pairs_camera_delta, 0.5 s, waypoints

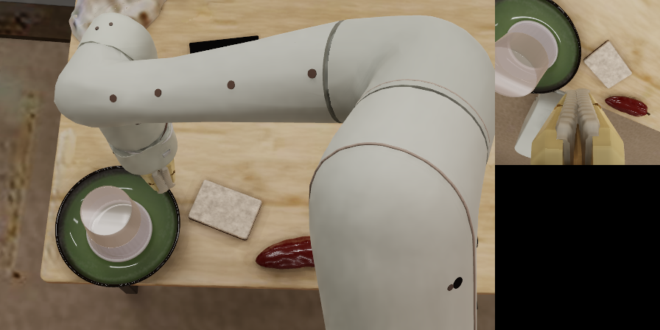R -118 28 968, 10 49 87, 89 -44 14, 0. Camera 1089, 0 -33 -94

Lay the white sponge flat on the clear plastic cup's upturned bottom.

position x=+54 y=+19 z=+63 rotation rx=+5.3 ry=-15.3 rz=-24.2 grip=+76
